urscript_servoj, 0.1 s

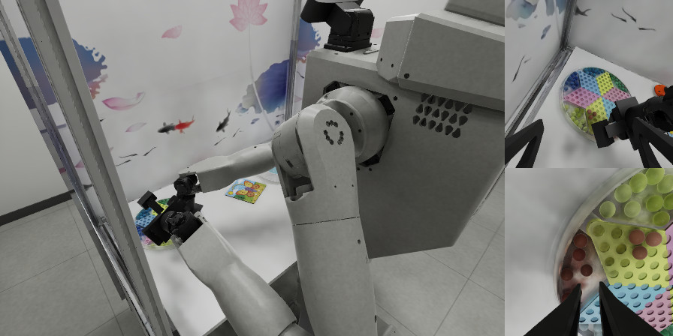R joints -49 5 82 64 37 -34 73, 483 280 42, 9 7 -99, 81 57 11, 18. L joints -42 22 25 -135 59 31 -17, 386 403 230, 89 4 -46, 21 -92 34, 89. Camera -262 582 830, 63 -54 -56, -65 -76 0
servoj([-0.8496, 0.0880, 1.4385, 1.1239, 0.6402, -0.5958, 1.2816]) # right
rq_move(204) # right
servoj([-0.7374, 0.3766, 0.4309, -2.3579, 1.0358, 0.5484, -0.2944]) # left
rq_move(4) # left

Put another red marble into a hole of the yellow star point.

servoj([-0.8438, 0.0867, 1.4385, 1.1202, 0.6394, -0.5846, 1.2734]) # right
rq_move(202) # right
servoj([-0.7368, 0.3755, 0.4334, -2.3583, 1.0333, 0.5461, -0.2973]) # left
rq_move(1) # left
